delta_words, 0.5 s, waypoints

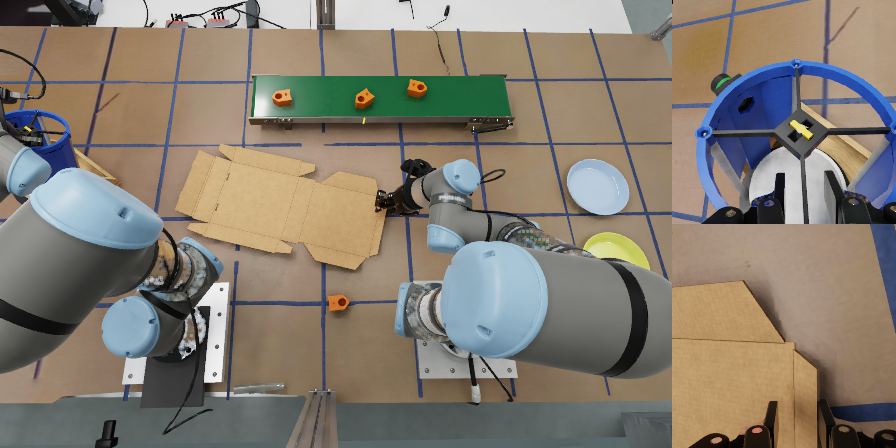R 147 963 358, -38 92 9, 90 39 -21, 30. L -727 740 441, -34 86 38, 94 33 10, 30. Camera 987, 1 95 31, 100 -1 0

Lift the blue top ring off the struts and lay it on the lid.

R near 1 tipright 1 close 30 L right 0 tipaway 0 close 30
